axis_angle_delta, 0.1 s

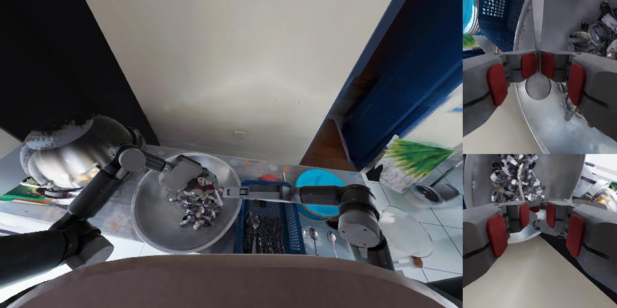R 362 9 293, 31 72 -62, -19 68 70, 34. L 445 82 185, 11 -60 -79, -31 73 -60, 9. Base. Head 0 50. Camera 78 0 892, 63 0 -77, 0 -100 0

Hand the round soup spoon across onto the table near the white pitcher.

right gripper: 3.3
left position: 0.2 -0.7 0.1; rotation: -0.68 -0.23 -0.70 1.9; gripper: 0.9
base: 0.0 0.0 0.0
